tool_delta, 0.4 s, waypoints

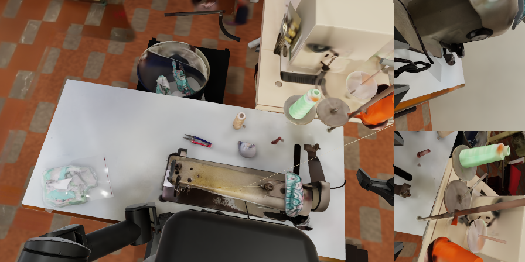R 503 680 113, -19 60 78, 98 2 22, 106. L 102 903 -68, 98 20 -6, -9 17 -98, 47. Camera 944, 0 95 30, 100 0 0

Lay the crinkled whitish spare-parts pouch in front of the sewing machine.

R500500500500500500501 L502499501500501500507
